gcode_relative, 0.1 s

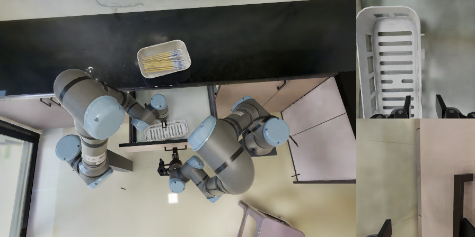R -14 1 -178, 59 0 -81, 81 -1 59, 87. L 186 56 -99, 0 0 -100, 99 10 0, 35. Camera -187 -16 1095, 30 -1 -95, -8 -100 -1

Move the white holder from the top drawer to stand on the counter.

T1 G91 G1 X0.0 Y0.0 Z0.0 A0.0 B0.0 C0.0 S87.6
